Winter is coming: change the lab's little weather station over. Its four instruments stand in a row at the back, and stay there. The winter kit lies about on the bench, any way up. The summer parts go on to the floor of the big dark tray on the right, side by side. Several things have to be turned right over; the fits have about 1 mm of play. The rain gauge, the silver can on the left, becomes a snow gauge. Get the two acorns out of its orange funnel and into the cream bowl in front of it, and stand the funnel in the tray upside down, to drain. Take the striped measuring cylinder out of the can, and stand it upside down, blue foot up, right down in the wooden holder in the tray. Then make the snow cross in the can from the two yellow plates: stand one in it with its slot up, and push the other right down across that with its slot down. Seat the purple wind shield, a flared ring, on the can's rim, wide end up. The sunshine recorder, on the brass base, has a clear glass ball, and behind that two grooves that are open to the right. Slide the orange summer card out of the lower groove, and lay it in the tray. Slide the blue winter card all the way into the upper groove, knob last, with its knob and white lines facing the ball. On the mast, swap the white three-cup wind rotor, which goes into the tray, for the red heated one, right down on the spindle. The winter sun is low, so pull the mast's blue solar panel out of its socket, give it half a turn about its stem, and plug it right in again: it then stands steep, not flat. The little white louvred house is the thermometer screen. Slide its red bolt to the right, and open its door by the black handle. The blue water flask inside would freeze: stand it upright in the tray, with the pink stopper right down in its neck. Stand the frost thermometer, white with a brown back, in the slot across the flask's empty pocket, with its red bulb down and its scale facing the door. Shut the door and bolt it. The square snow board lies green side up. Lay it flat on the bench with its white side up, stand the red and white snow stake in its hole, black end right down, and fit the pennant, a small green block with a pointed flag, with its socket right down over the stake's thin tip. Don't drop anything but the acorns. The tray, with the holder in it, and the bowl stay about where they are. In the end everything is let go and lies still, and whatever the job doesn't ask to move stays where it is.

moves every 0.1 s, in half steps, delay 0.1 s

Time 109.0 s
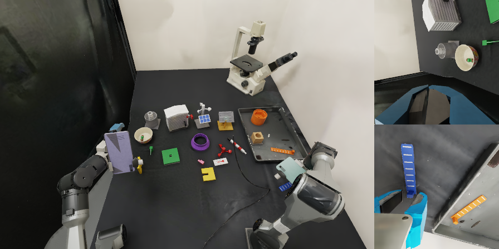C549 R639712337524597510458501591038 L438649358517548586493588453048

R505516493
R504512491
R504508491
R504506491
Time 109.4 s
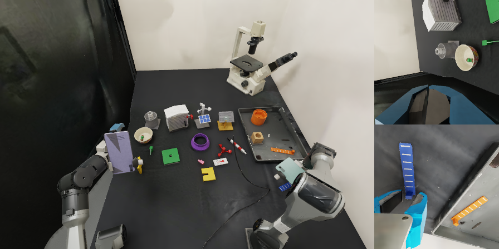C549 R639713338524597510458501591038 L438649358517548586493588453048

R503506489
R503506489
R503506489
R503506489
R504506491
R502504492
R501502497
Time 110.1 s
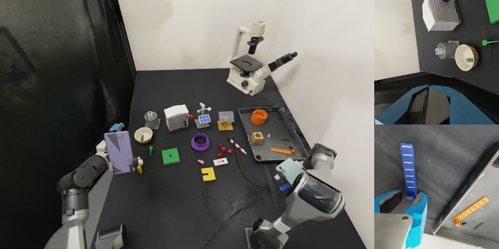C549 R639713337523597509459501591038 L438649358517548586493588453048

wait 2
R501502497500502500492
R499502498500502500492
R500494500500502500485
R500484500500500500485
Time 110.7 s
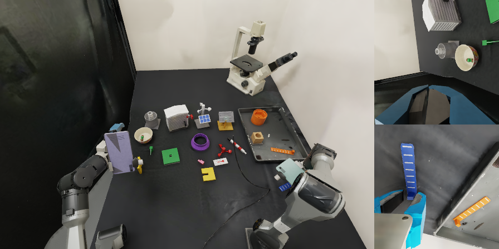C549 R639714337524597509459501591028 L438649358517548586493588453048

R500476500500500500485
R500468500500500500488
R500462500502500499491
R500456500502500499491
